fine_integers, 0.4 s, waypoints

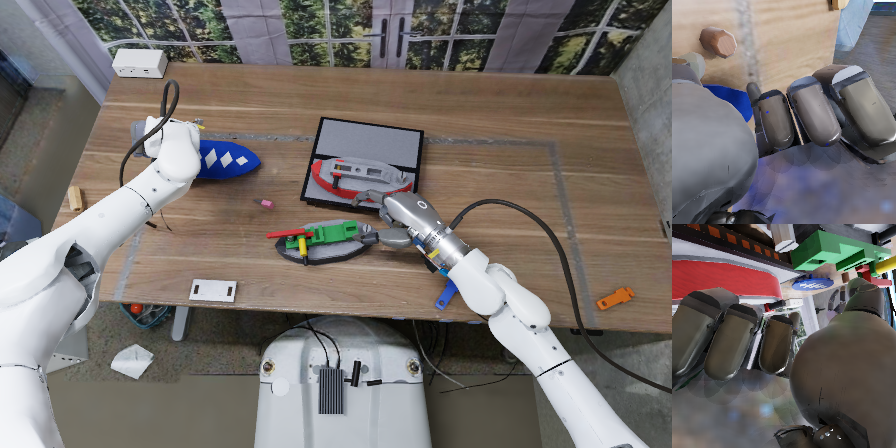R 471 -49 118, 12 72 -69, -99 1 -16, 59, tips -75 -130 229, -75 -202 229, -31 -144 132, -12 -150 119, 3 -158 114. L 641 413 62, -35 36 -87, 71 70 1, 46, tips -72 137 223, -71 194 223, -29 146 128, -12 151 120, 5 160 111. Camera 121 -9 855, 42 1 -91, 0 -100 -2
47122,-4876,11833,-17456,16551,5824,5927,-7466,-12962,22860,-7456,-20247,22934,-3110,-14437,13166,-1222,-15014,11949,269,-15796,11438,64144,41289,6162,-10227,-24435,-2818,4601,-7223,13693,22287,-7109,19426,22348,-2922,14585,12846,-1156,15134,12043,460,16025,11133

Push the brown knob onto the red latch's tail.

47180,-4184,8310,-17474,16576,5921,5420,-7370,-13166,22859,-7451,-20235,22935,-3111,-14438,13164,-1219,-15008,11956,269,-15796,11437,62503,42624,2980,-8856,-24859,-2368,3276,-6961,14153,22210,-6897,18975,22300,-2922,14586,12846,-1153,15129,12052,460,16025,11133
